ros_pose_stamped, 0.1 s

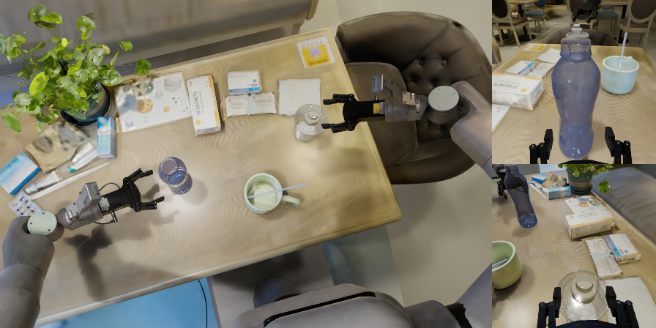R 467 -234 164, 33 85 -41, 93 -36 0, 58. L 412 248 113, 18 -95 -27, -98 -19 1, 69. Camera 187 62 1028, 23 -6 -97, -26 -96 0
right_pose: {position: {x: 0.4668, y: -0.2338, z: 0.1637}, orientation: {x: -0.692, y: -0.475, z: -0.448, w: 0.309}}
right_gripper: {position: 0.0578}
left_pose: {position: {x: 0.4124, y: 0.2479, z: 0.1126}, orientation: {x: 0.615, y: -0.508, z: 0.463, w: 0.386}}
left_gripper: {position: 0.0693}

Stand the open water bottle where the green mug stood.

right_pose: {position: {x: 0.4676, y: -0.2356, z: 0.1677}, orientation: {x: -0.691, y: -0.475, z: -0.450, w: 0.308}}
right_gripper: {position: 0.0584}
left_pose: {position: {x: 0.4133, y: 0.2499, z: 0.1165}, orientation: {x: 0.615, y: -0.507, z: 0.464, w: 0.386}}
left_gripper: {position: 0.0700}
